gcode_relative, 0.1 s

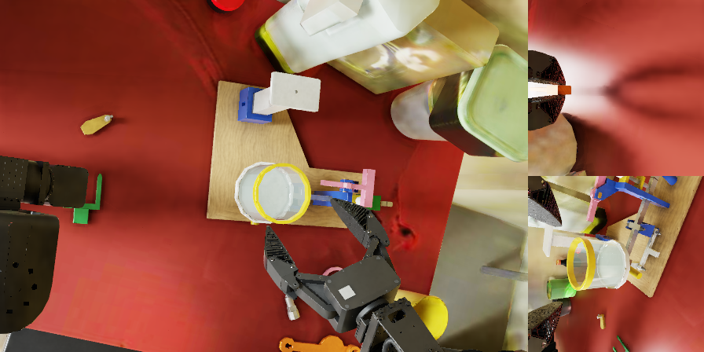R 426 28 194, 57 43 -70, -61 79 -1, 92. L 340 482 52, -8 42 -90, -98 -17 1, 11. Camera 366 336 868, 12 -35 -93, 28 -89 37

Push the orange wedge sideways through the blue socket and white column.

T1 G91 G1 X0.0 Y0.0 Z0.0 A0.0 B0.0 C0.0 S92.4
T2 G91 G1 X-0.5 Y-0.3 Z-1.8 A0.0 B0.0 C0.0 S0.0
